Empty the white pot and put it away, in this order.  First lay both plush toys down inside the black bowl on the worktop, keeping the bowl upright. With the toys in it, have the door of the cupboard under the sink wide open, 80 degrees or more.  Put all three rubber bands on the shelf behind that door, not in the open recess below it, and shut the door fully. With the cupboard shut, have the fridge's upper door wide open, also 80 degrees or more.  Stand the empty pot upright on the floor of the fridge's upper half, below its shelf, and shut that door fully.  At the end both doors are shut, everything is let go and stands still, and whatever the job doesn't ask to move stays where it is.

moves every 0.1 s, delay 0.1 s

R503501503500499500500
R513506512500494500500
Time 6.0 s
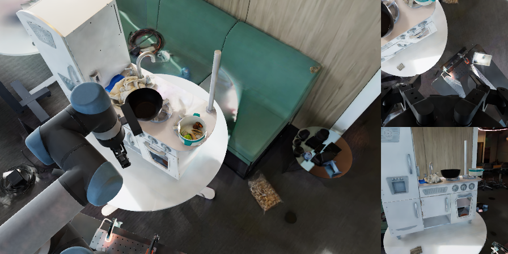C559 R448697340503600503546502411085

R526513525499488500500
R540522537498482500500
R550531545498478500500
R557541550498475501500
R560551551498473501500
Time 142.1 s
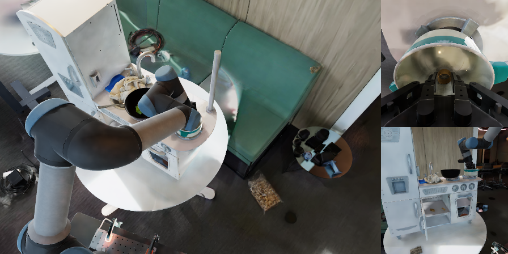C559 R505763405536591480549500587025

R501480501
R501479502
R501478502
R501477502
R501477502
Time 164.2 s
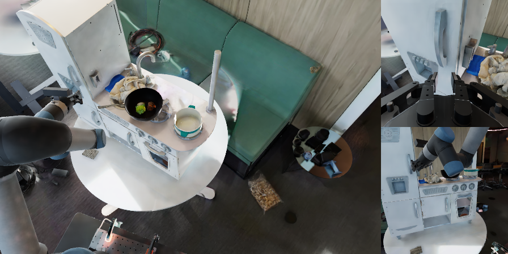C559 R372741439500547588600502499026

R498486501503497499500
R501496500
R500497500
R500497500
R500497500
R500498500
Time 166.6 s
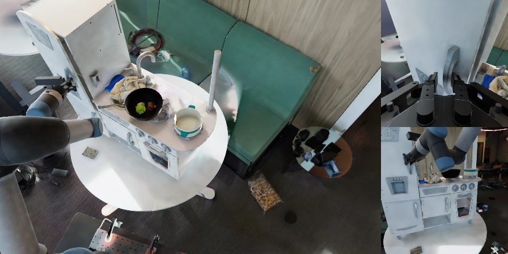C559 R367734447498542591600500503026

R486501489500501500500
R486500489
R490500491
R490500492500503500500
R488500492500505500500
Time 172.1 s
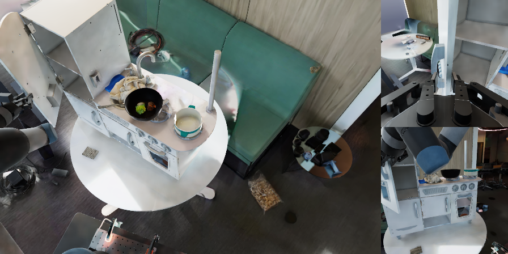C559 R330734426505545589600500494026

R483504500
R483504500500503500500
R487505500
R486505501
R485505502499502499500
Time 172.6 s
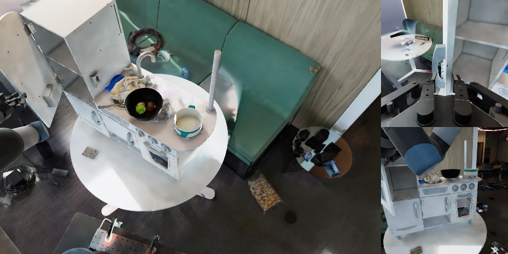C559 R323733426507545589600501491026

R483505503
R483505502499503500500
R483505502
R482505502499502500500
R487505502
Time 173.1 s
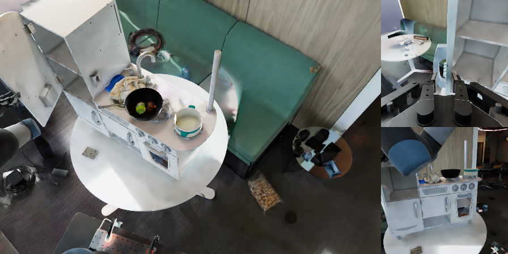C559 R316733427510545589599501488026

R488505502500502499500
R487505504
R483505505500502500500
R483505505499502500500
R483505504499503500500
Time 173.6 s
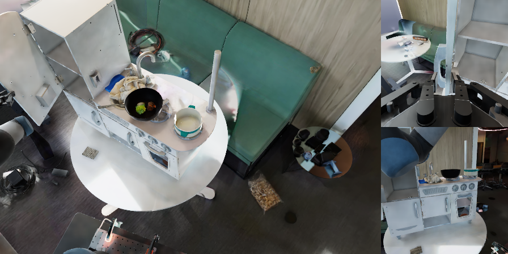C559 R310733428513545588599500486026

R484505505
R488506503
R489506504499501500500
R487506505499502500500
R484505507500503500500
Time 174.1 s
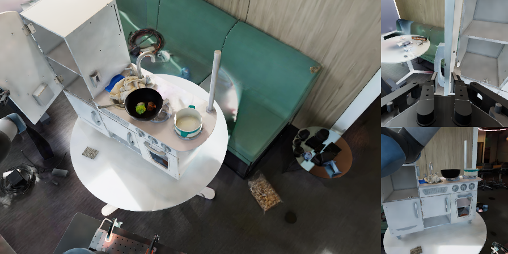C559 R304733430515546588599500483026

R484505507
R485505507500502499500
R485506507499502499500
R489506505
R490506504
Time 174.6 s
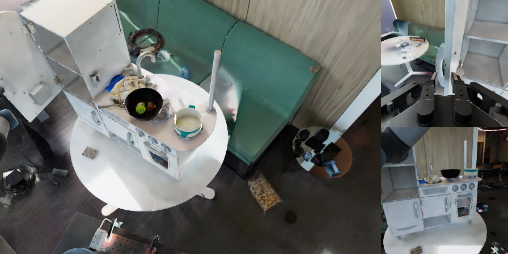C559 R298733434518545587598500480026

R491506505500501500500
R492502499
R495498493
R498495487
R498493487
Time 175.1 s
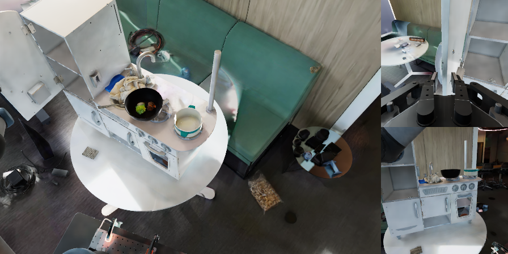C559 R295732433519545587598500478026

R498491487
R497489488
R497488488
R497489488
R498494492
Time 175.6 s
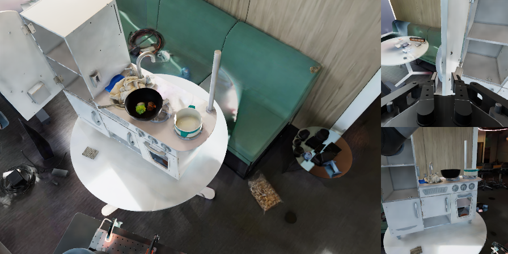C559 R294728428519545587598500478026

R499498497
hold
hold
R504498500498500500500
R515492500496497500500
R531483498492494500500
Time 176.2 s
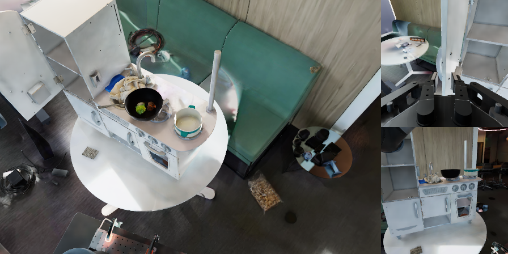C559 R294726427519546587598500479026

R547475493489491501500
R558471485487489502500
R564471473487487503500
R565474462487485504500
R561479452488485505500
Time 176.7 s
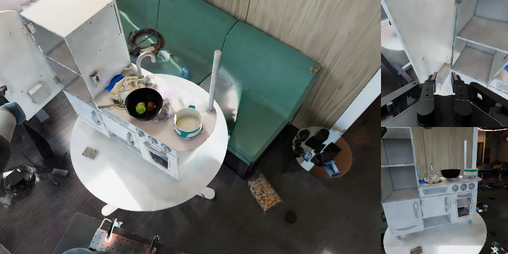C559 R317716420504561579600500494026

R554485447489486505500
R543491447491488505500
R531495456494490504500
R518498471497493503500
R508499487499497501500
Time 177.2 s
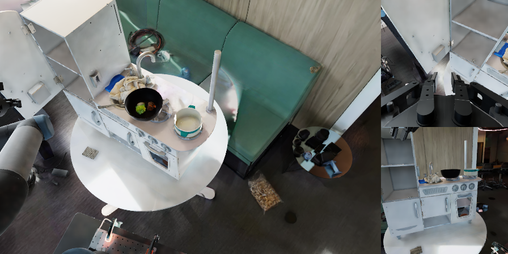C559 R337710399485572568599509513026

R502500497
hold
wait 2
R503502503
R512506511
R525512523499499500500
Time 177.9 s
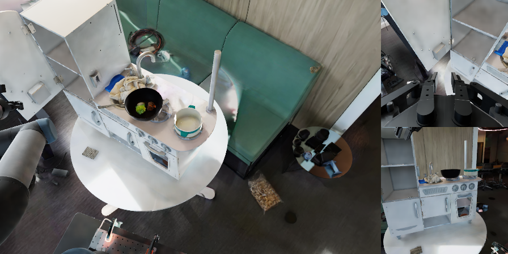C559 R339710397483572568599509514026

R541519535498499499500
R556524544497499499500
R572527550
R587529553
R601531553500499501500
